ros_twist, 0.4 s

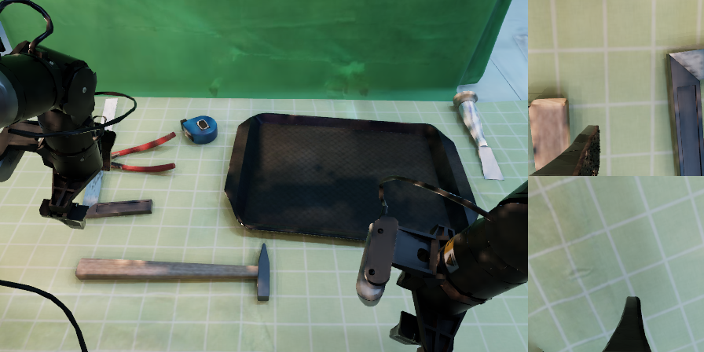R 187 -149 101, 12 12 -99, 94 -33 7, 60. L 362 291 89, 10 20 -98, 99 -5 9, 100. Camera 13 24 528, 66 0 -75, 2 -100 2

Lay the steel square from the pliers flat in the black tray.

right_twist: {linear: {x: 0.000, y: 0.000, z: 0.000}, angular: {x: 0.00, y: 0.00, z: 0.00}}
right_gripper: {position: 0.060}
left_twist: {linear: {x: 0.027, y: -0.002, z: -0.007}, angular: {x: 0.01, y: 0.00, z: 0.20}}
left_gripper: {position: 0.100}
